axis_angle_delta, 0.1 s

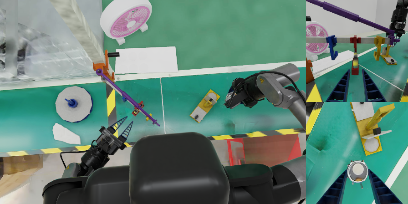R 307 -354 77, -2 20 -98, 86 50 8, 44. L 234 94 122, 72 -69 -2, -69 -72 2, 25. Camera 129 3 1147, 17 -1 -99, -8 -100 0

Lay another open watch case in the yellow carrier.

right position: 2.1 4.1 -2.2; rotation: 0.45 0.89 0.07 5.2; gripper: 0.0
left position: 0.0 0.0 0.0; gripper: 2.6
